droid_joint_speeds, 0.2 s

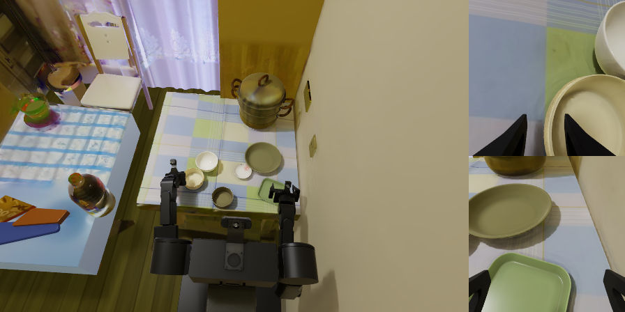R joints 2 5 -2 -112 -5 -1 43, 442 -230 100, 92 0 -39, -1 -100 -1, 99. L joints 13 -14 8 95 24 -2 -67, 492 302 58, 68 -12 -72, 2 -98 18, 33. Camera -175 12 1317, 54 1 -84, 6 -100 3

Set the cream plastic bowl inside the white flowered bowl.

[0.00, 0.00, 0.00, 0.00, 0.00, 0.00, 0.00, 0.01, -0.01, 0.01, -0.01, -0.03, -0.01, 0.00, 0.04, 1.00]
